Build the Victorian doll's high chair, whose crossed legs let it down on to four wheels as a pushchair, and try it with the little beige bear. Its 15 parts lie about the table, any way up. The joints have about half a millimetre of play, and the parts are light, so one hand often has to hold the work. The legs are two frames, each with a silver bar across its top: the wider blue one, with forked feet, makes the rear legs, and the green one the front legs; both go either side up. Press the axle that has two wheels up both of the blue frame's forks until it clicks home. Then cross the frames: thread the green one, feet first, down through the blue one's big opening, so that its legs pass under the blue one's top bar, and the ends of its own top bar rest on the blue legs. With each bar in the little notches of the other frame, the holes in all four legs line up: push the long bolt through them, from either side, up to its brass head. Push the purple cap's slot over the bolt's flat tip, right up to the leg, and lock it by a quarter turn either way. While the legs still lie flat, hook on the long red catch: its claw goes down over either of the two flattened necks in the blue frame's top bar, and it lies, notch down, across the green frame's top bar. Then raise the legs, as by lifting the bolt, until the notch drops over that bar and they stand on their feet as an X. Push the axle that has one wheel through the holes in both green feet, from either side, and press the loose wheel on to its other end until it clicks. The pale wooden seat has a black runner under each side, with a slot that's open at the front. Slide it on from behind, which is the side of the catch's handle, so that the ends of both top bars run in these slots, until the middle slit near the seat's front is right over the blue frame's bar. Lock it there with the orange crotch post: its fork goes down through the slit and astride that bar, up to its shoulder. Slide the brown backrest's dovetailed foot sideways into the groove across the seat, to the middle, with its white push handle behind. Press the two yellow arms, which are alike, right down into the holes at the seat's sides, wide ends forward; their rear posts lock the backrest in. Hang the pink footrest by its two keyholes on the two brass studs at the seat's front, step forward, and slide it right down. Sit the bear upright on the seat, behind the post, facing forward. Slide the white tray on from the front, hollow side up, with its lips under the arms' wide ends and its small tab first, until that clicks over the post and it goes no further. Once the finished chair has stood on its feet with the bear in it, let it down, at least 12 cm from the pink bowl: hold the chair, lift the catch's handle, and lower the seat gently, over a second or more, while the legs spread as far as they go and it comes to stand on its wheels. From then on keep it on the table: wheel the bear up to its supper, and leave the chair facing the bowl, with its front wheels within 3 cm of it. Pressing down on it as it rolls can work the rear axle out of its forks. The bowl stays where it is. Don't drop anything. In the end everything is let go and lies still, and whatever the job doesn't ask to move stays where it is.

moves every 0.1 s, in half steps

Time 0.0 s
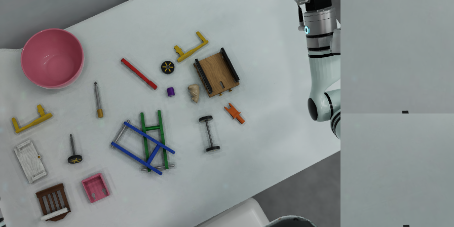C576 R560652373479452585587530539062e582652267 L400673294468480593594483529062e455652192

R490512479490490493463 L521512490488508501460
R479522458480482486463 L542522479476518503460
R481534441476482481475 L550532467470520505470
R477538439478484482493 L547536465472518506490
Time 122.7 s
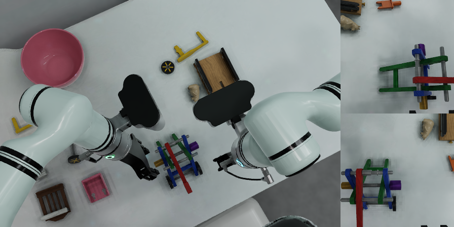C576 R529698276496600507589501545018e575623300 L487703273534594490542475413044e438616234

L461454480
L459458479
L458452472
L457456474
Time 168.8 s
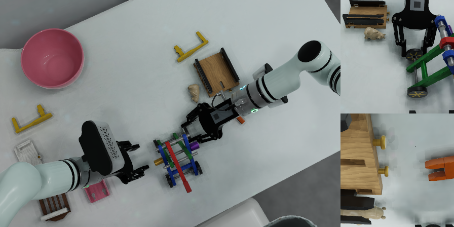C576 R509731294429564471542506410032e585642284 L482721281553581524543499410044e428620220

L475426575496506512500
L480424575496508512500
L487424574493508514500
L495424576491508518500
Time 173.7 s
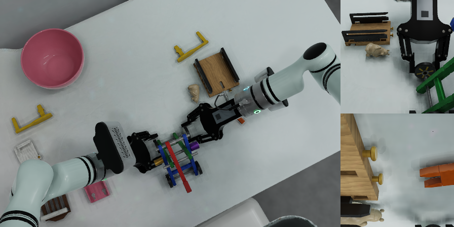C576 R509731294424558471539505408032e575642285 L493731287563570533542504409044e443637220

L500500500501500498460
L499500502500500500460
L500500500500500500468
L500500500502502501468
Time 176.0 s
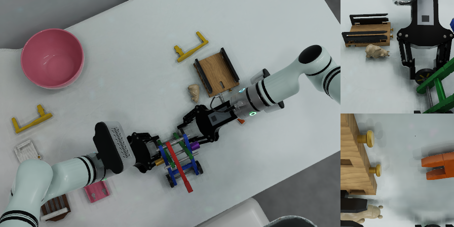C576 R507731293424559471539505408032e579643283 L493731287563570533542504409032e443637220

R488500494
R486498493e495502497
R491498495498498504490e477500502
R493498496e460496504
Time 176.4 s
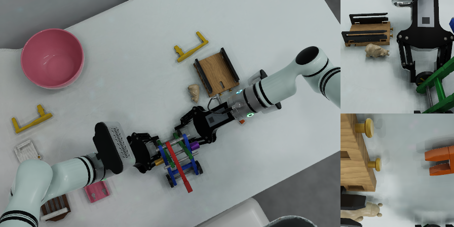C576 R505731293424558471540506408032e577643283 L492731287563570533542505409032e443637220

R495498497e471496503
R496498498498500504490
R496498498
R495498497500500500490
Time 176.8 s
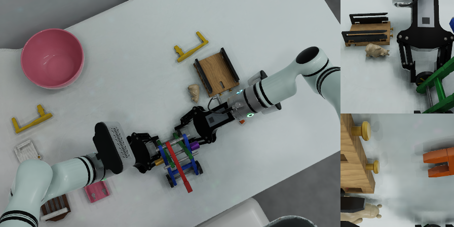C576 R505731293424558471539505408032e574642284 L492731287563570533542505409032e443637220

R495498497
R493498496
R495498497
R496498495
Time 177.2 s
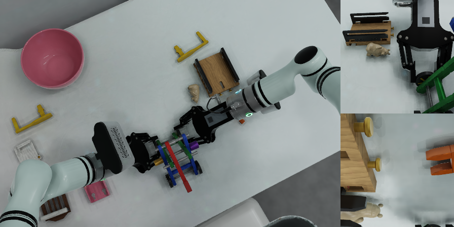C576 R505731293424558471539505408032e576643284 L492731287563570533542505409032e442637220

R497498496e490498502 L504500500
R497498496e483496503 L504500500
R497498496e476496503 L504500500
R497498496e473496504 L504500500
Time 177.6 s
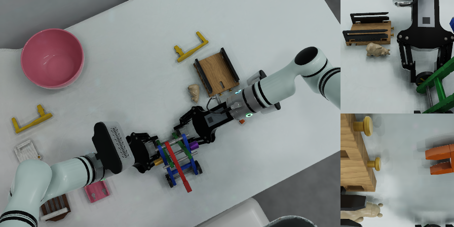C576 R505731293424558471539505408032e578643283 L492731287563570533542505409032e442637220

R497498496e473496504 L504500500
R497498496e471496503 L504500500
R497498496e471496503 L504500500
R497498496e471496503 L504500500
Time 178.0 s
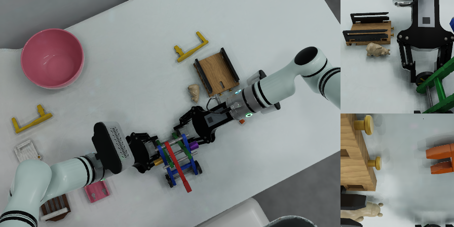C576 R505731293424558471539506408032e578643283 L492731287563570533542504409032e443637220

R497498496e470496505 L504500500
R497498496e470496505 L504500500
R497498496e470496505 L504500500
R497498496e470496505 L504500500
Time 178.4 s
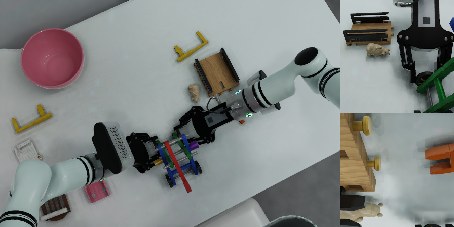C576 R505731293424558471539506408032e578643283 L492731287563570533542504409032e443637220

L504500500500500500514
L506500501500500500508
L504500500500500500506
R504506505
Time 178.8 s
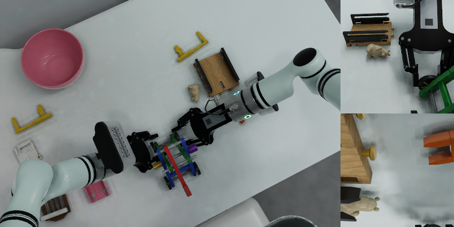C576 R504730292423557470540505408032e578643283 L492731287563570533543504410040e443637219

R505506507
hold
hold
hold
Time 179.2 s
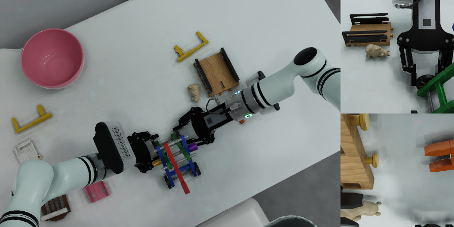C576 R504731292424558470540505408032e577643283 L493731287563570533542504410040e443637219

L488488496
L479476489
L466472487497504505500
L464474486493508510500
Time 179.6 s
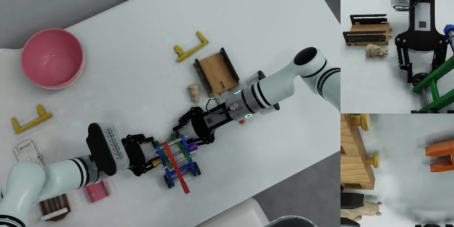C576 R504731292424558471540505408032e576643283 L489727284563572530541502409040e437633218

L474484494488512519500
L481494497485514526500
L487500503493510532500
L487504504500504536500
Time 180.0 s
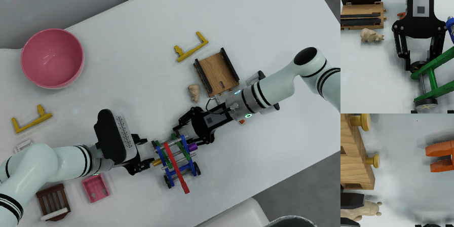C576 R504731292424558471540505408032e576643283 L486727283549585520537501407040e434624225

L488506501509502527500
L487504507516502517500
L487508504518498514500
L491506504512498511500e491496491
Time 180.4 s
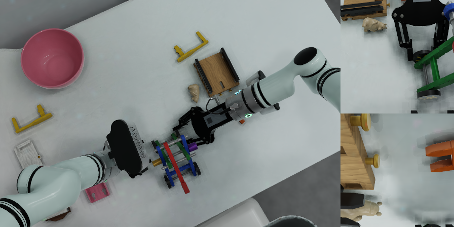C576 R504731292424558471540506408032e576643283 L484729283538588528538513408040e432618227

L498500504506502505500e495508488
hold
hold
hold
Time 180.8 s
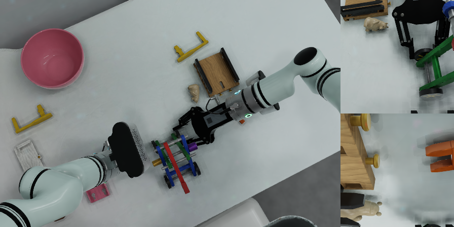C576 R504731292424558471540506408032e576643283 L483729283536588530537515408040e431619226

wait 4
R500500500500500500514
R500500500500500500509
R500500500500500500507
hold
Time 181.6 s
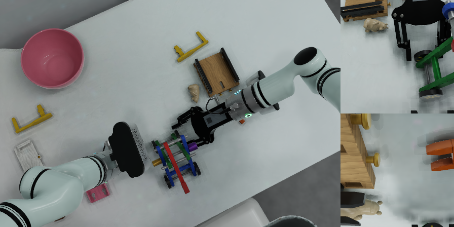C576 R504731292424557471539506408041e577643283 L483729283537588530537515408040e431619226

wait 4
R515488505
R530478511
R545474521496508498478
R548472524490518497478
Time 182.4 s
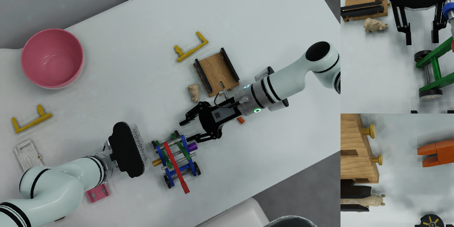C576 R508727294423557471537504407033e586642283 L483729283537588530537515408040e431619226

R538476531486526497485
R530484533482532495500
R520486535484534496500
R519486537484534496500
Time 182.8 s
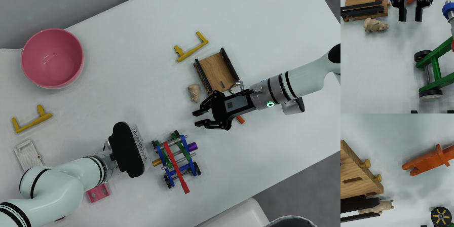C576 R514722301419556481517492402018e598641280 L483729283537588530537515408040e431619226

R516490535487536495500
R514490534490536493500
R513492527493536492500
R515496528495538493500
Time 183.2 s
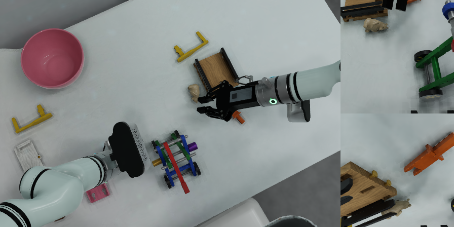C576 R516720308419559498490482402018e608640275 L483729283537588530537515408040e431619226

R513498522498538495500
R513498522501538494500
R510496521504538493500
R510496521505536494500
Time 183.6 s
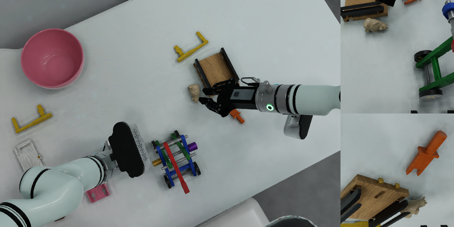C576 R518719314425562523458483411018e615636271 L483729283537588530537515408040e431619226

R509496518509536496500e501450564
R507496522511536496500
R503492520515532497500
R505496521511536496500
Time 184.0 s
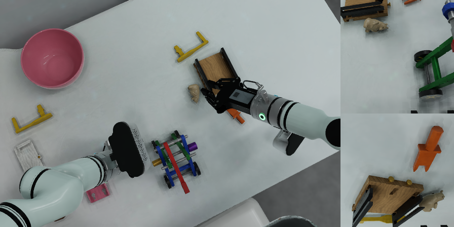C576 R520719319436561547436491424018e612632280 L483729283537588530537515408040e431619226

R503498513509538500500
R500498513511538501500e475562443
R504502511511534501500e475566429
R507502513510534503500
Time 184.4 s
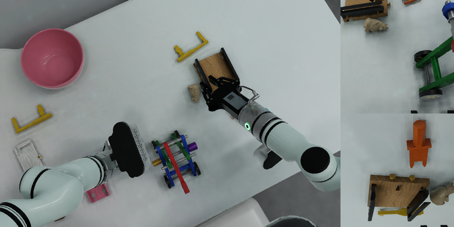C576 R520718322448557564421496439018e607642272 L483729283537588530537515408040e431619226

R506502510508524502500
R503502508508522502500
R508504515511526501500
R504504511509524500500
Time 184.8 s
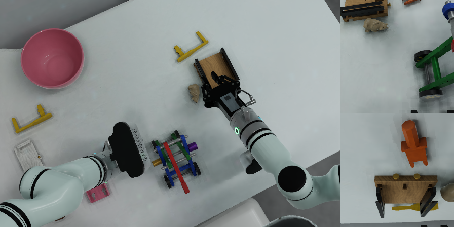C576 R521718325462551577410500456018e599650264 L483729283537588530537515408040e431619226

R502502505504514500500
hold
R504502502
hold
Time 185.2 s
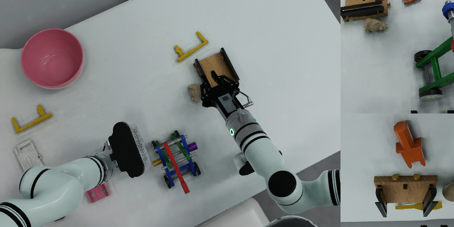C576 R521718326465550579409501459018e596651261 L483729283537588530537515408040e431619226

hold
hold
R501518498
R501536498
R494536508
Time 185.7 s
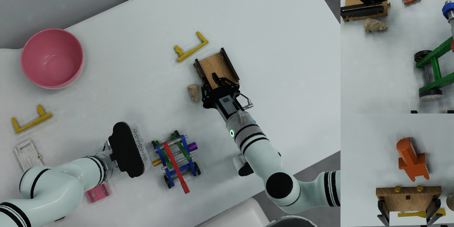C576 R521723326466550580408500460018e594652261 L483729283537588530537515408040e431619226

R486522520
R486510524
R488508519
R491508513
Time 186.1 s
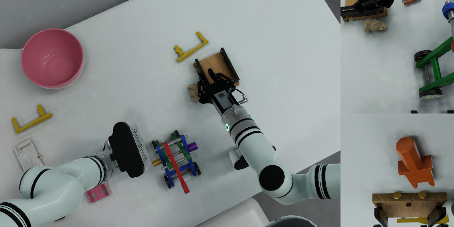C576 R519726330465550580408501460018e591653263 L483729283537588530537515408040e431619226

R492506512
R492506512
R492506512
R492506512
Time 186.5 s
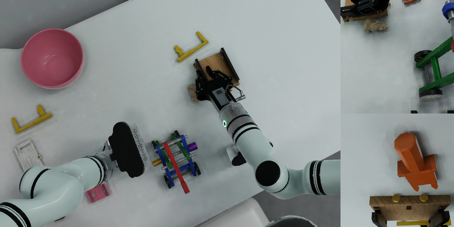C576 R518727332465550580408501460018e589653264 L483729283537588530537515408040e431619226

R494504508
R494502504
R496500500e501496512
R497498501500498500482e501496512
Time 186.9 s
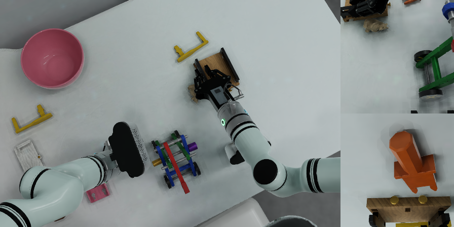C576 R518728332465550579408500460014e588652265 L483729283537588530537515408040e431619226

R499498502500498500482
R499498502500498500492
R498500499500500500495
R500500500500500500495
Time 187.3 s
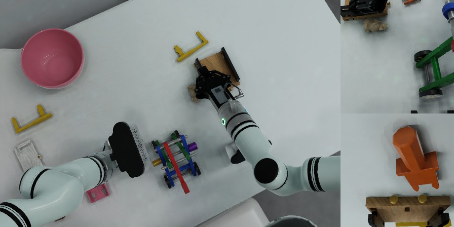C576 R518728333465550579409500459006e588652265 L483729283537588530537515408040e431619225

R500500500500500500495
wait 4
R500480500 L496476500505506491505
R500462500 L491452500508512484505
R497456496495492509495 L476434499509508478500
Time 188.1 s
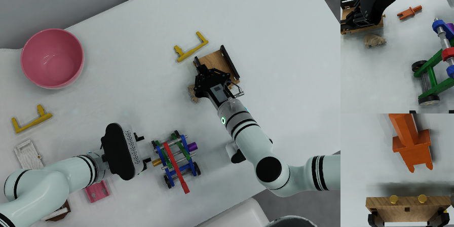C576 R517722332463550578409499458006e592651267 L484722284546584531530518406044e428620220

R499458493491484518495 L473428495510510476500
R497462487488480519495 L474426498510508476500
R492464480486478518495 L475430501510508476500
R493476483491484513495 L482454500506506483500
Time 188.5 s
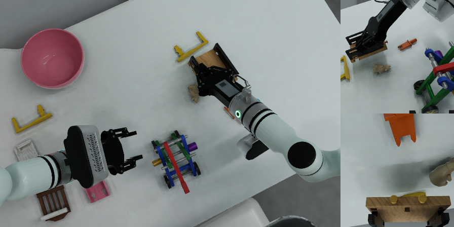C576 R515715330447550568417483447006e604644272 L480707284561572532525521406044e423622210

R493478483491482513495 L482454500508506484500
R484472474485478517495 L486438502512510481500
R493476483490484511495 L485452503508504484500
R491474482488484510495 L487452504508506484500
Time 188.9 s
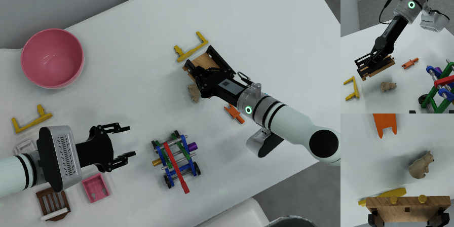C576 R512710325434549556426470439006e611638275 L478697284571562533522525406044e423622209

R483470471479480514495 L489438504513512480500
R488476483488486510495 L492452507510506485500
R488474483487486507495e521484497 L502454510509506482500
R482470469476480512495 L508438511514512478500
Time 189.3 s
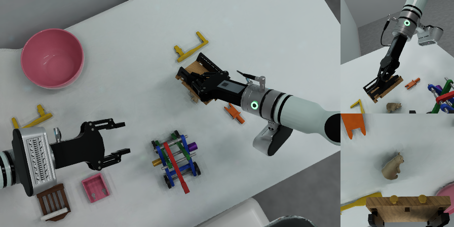C576 R508704320423550541437456436006e615633276 L477686284581549532519530407044e425623211

R481460468471480512495 L504454513510506485500
R486468466471480508495e512492495 L504484506
R478462464470478507495
R480462469470480507495
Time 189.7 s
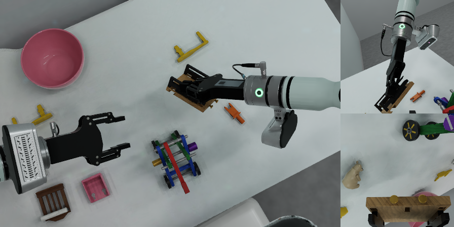C576 R504697312416551518450438439006e617631276 L478682286583545532519532407044e426623214

R478464464469480504495
R476462463468480502495
R474462462470478498495
R473462464471478494495
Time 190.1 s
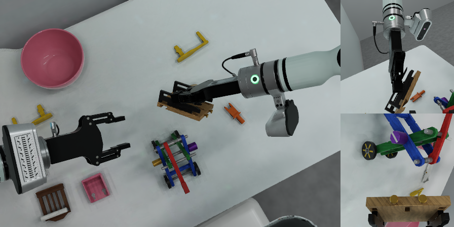C576 R500690304415552493458425449006e613626285 L478682286583545532519532407044e426623214

R473462461473478491495
R474464462476478490495
R484478478486484493495
R487484482488486492495
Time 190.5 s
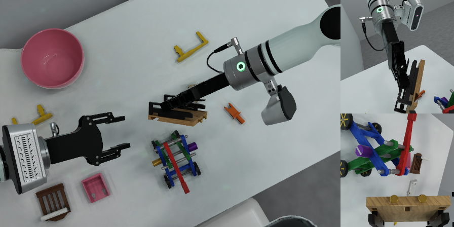C576 R495684298419554476460420455006e606620294 L478682286583545532519532407044e426623214

R487486478486488488495
R482480478487488491495
R489488486492490494495
R491492487492492494495
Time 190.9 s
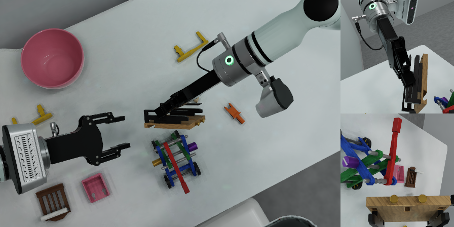C576 R493681294426557464457419459006e598617299 L478682286583545532519532407044e426623214

R492494485490492493495
R489492486492492494495
R490494488493492492495
R491494487492492494495
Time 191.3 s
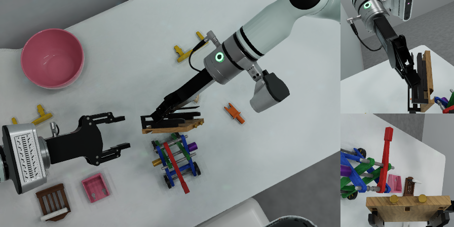C576 R492680291431559458455419461006e593615301 L478682286583545532519532407044e426623214

R490494488492492494495
R494496490496496495495
R496496495
hold
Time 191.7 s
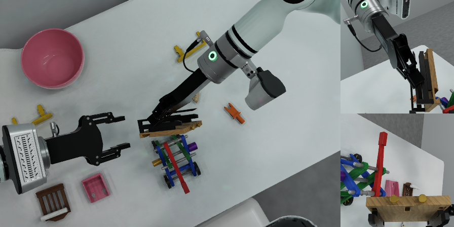C576 R490679290434559454454419463006e589614303 L478682286583545532519532407044e426623214

hold
hold
L514492498
L526482498
L529492501
